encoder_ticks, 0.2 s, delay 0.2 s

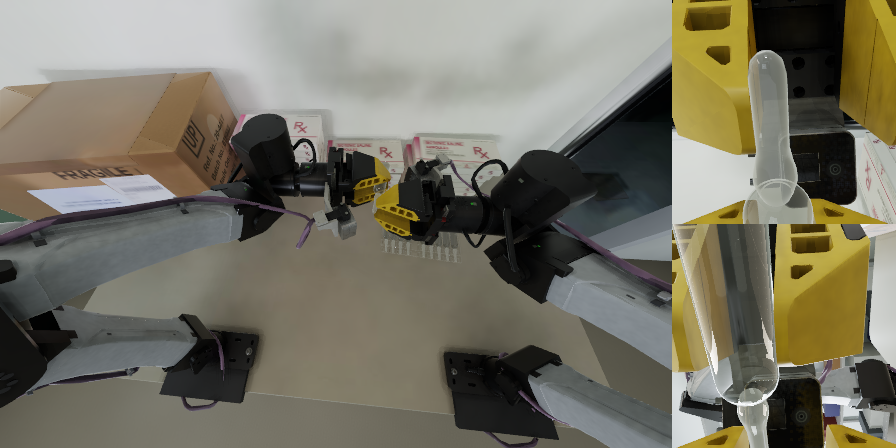R joints 25 71 38 31 -62 90, 230 -40 277, 4 100 -3, -4 -2 -100, 28. L joints -34 90 55 34 54 91, 279 -40 286, 3 -100 -2, -2 2 -100, 18. Camera 51 9 555, 47 7 -88, 8 -100 -4
2333,2861,2477,2399,1339,3071,28,1659,3076,2671,2432,2661,3079,18

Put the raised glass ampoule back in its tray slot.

2343,2868,2499,2402,1350,3070,28,1659,3076,2671,2433,2662,3079,11
